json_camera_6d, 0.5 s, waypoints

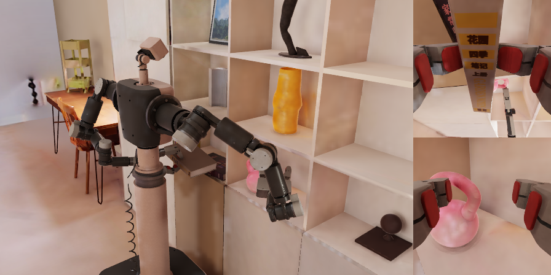R 331 151 1759, 20 -33 92, 98 10 -18, 106. L -126 122 1972, 92 0 39, 21 -84 -49, 13. Camera 895, 0 -94 -34
{"right": {"position": [0.331, 0.151, 1.759], "rotation": [0.032, -0.937, -0.347, 0.979, 0.099, -0.178], "gripper": 0.106}, "left": {"position": [-0.126, 0.122, 1.972], "rotation": [-0.326, -0.535, 0.779, 0.211, -0.845, -0.492], "gripper": 0.013}}

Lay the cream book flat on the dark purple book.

{"right": {"position": [0.329, 0.151, 1.759], "rotation": [0.035, -0.940, -0.340, 0.980, 0.099, -0.173], "gripper": 0.106}, "left": {"position": [-0.034, 0.136, 2.008], "rotation": [-0.353, -0.347, 0.869, 0.082, -0.937, -0.341], "gripper": 0.001}}
